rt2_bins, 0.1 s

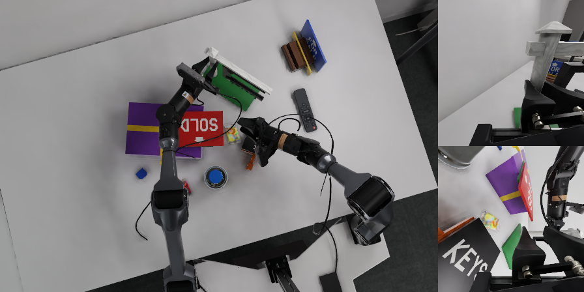R 401 -13 116, 61 70 -38, 47 7 88, 35. L 609 25 159, 61 -77 -16, -78 -62 0, 21. Camera 223 105 1470, 10 -2 -99, -27 -96 -1

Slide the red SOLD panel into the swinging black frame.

0 127 132 128 124 123 132 162 128 128 128 128 128 128 234
